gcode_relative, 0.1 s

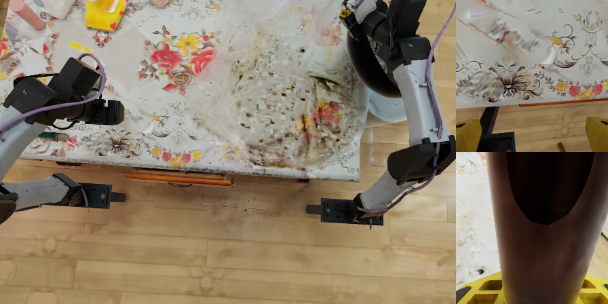R 545 -325 305, 77 38 -51, 62 -63 47, 24. L 220 323 237, 19 -12 -97, -1 -99 12, 79. Camera -3 1 1036, 17 -3 -98, 6 -100 4

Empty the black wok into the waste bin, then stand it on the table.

T1 G91 G1 X1.6 Y-11.0 Z-0.2 A1.1 B1.2 C-1.1 S0.0
T2 G91 G1 X0.0 Y0.0 Z0.0 A0.0 B0.0 C0.0 S79.6
